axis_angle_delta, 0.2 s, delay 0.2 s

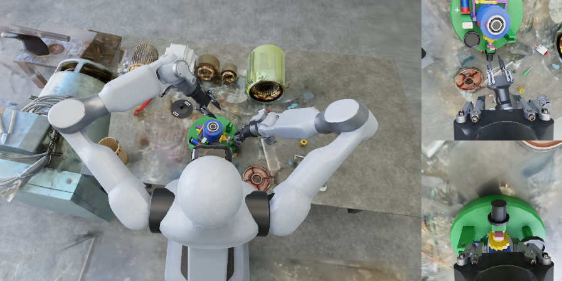R 454 -113 136, 23 43 -87, -87 49 1, 35. L 433 -22 387, -3 -56 -83, 89 -40 24, 42. Camera -170 2 1291, 46 0 -89, 2 -100 1

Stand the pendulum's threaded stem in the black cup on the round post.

right position: -0.1 -0.2 1.1; rotation: 0.60 -0.80 0.02 0.5; gripper: 3.6
left gripper: 4.2
